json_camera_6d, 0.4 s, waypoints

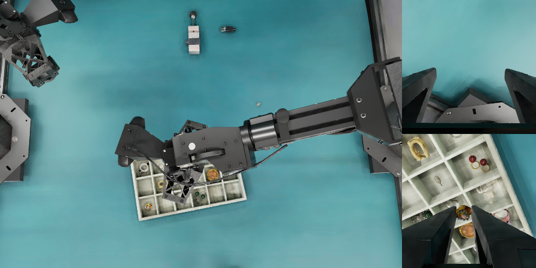R -30 68 734, -4 21 98, 28 -94 21, 12. L -328 -143 727, -1 21 98, 61 78 -16, 63. Camera 794, 0 -20 -98
{"right": {"position": [-0.030, 0.068, 0.734], "rotation": [-0.958, -0.285, 0.023, 0.283, -0.935, 0.213], "gripper": 0.012}, "left": {"position": [-0.328, -0.143, 0.727], "rotation": [0.796, -0.591, 0.130, 0.605, 0.780, -0.159], "gripper": 0.063}}

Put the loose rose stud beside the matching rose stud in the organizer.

{"right": {"position": [-0.081, 0.111, 0.717], "rotation": [-0.995, -0.068, -0.077, 0.049, -0.973, 0.227], "gripper": 0.000}, "left": {"position": [-0.328, -0.143, 0.727], "rotation": [0.796, -0.591, 0.130, 0.605, 0.780, -0.159], "gripper": 0.063}}
